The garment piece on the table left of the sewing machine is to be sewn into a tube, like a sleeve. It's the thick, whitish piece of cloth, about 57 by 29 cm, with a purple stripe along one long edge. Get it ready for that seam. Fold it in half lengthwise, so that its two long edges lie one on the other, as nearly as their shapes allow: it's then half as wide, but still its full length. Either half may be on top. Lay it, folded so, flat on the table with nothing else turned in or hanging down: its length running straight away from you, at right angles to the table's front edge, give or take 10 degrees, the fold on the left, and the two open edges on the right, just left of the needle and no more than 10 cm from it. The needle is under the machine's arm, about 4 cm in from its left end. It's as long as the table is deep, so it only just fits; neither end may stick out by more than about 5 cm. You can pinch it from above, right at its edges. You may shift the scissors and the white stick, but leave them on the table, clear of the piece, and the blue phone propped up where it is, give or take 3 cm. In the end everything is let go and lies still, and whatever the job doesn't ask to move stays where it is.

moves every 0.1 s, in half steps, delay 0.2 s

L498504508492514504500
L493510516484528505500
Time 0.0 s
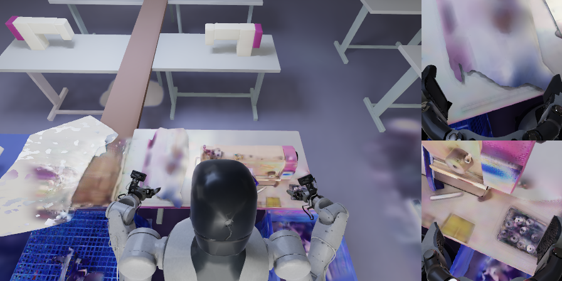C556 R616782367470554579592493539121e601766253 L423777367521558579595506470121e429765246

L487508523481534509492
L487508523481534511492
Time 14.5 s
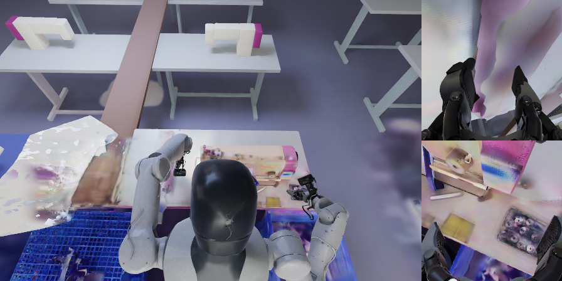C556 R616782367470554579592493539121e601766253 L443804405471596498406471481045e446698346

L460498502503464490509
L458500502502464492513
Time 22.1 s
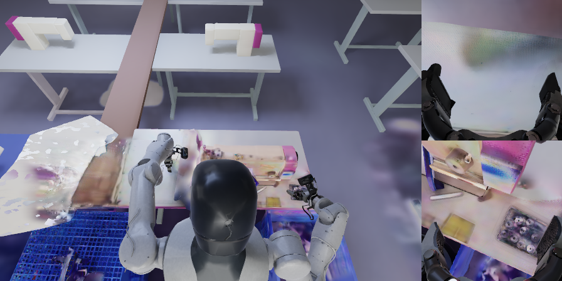C556 R616782367470554579592493539121e601766253 L440813414501600507504507400113e435707345

L439418481
L439416479
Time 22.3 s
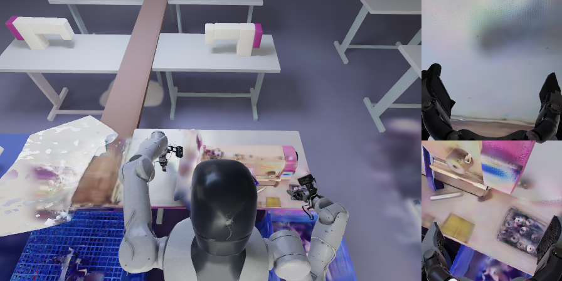C556 R616782367470554579592493539121e601766253 L434805412501600507503507400113e429698344

L465448488
L486480497
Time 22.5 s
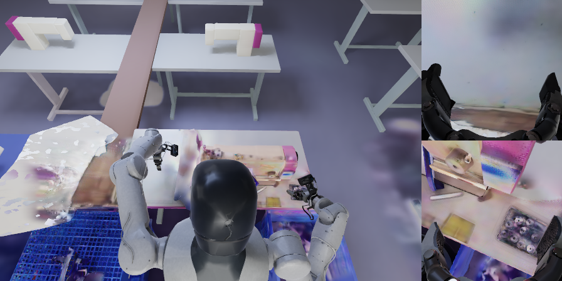C556 R616782367470554579592493539121e601766253 L429799410500600507504507400113e426692343

Le490504497
Le490506497
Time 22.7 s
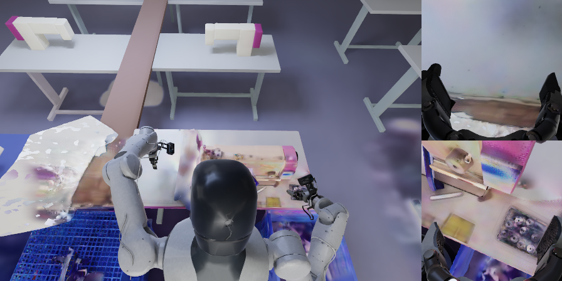C556 R616782367470554579592493539121e601766253 L424793409500600508504508400113e422686340

hold
hold
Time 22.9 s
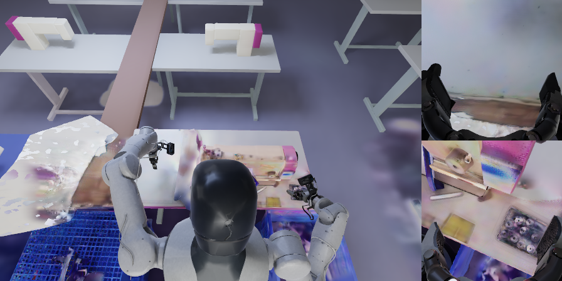C556 R616782367470554579592493539121e601766253 L424793409500600508504508400113e421686340

hold
hold
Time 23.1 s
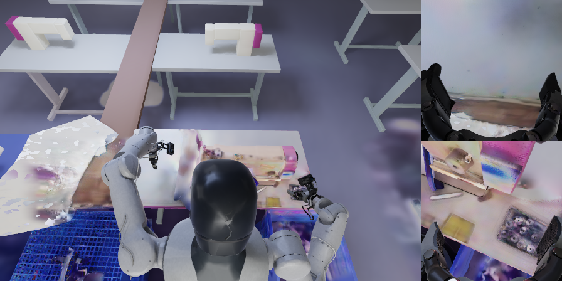C556 R616782367470554579592493539121e601766253 L424793409501600508504508400113e421686340

hold
hold
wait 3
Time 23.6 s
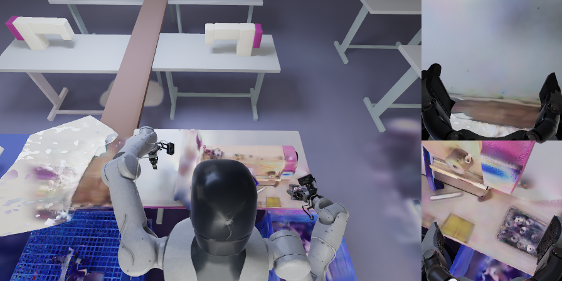C556 R616782367470554579592493539121e601766253 L425793409501600508504508400113e421687340

hold
hold
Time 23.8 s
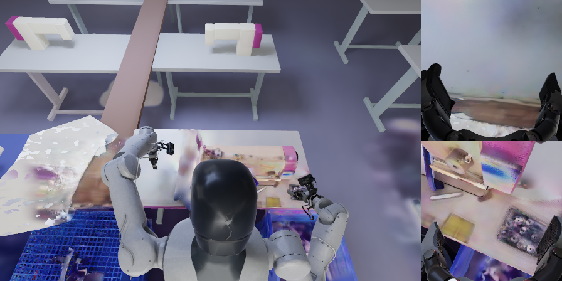C556 R616782367470554579592493539121e601766253 L424793409501600508504508400113e421687340

hold
hold
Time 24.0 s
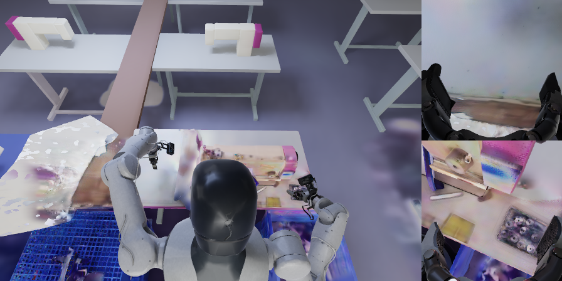C556 R616782367470554579592493539121e601766253 L424793409501600508504508400113e421687340

hold
hold
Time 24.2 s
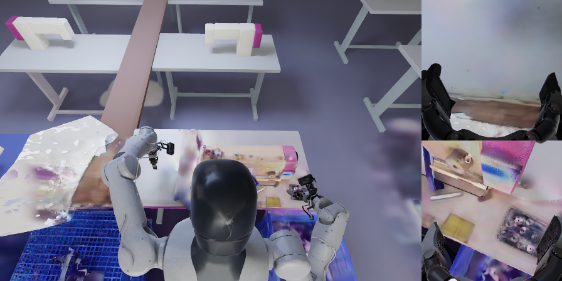C556 R616782367470554579592493539121e601766253 L424793409501600508504508400113e421687340

hold
hold
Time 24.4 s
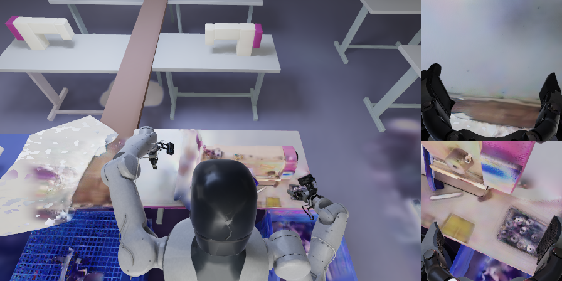C556 R616782367470554579592493539121e601766253 L424793409501600508504508400113e421687340

hold
hold
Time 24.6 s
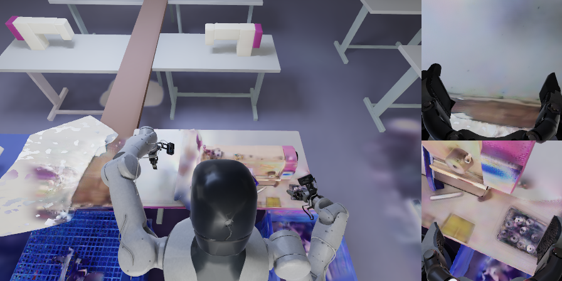C556 R616782367470554579592493539121e601766253 L424793409501600508504508400113e421687340

done
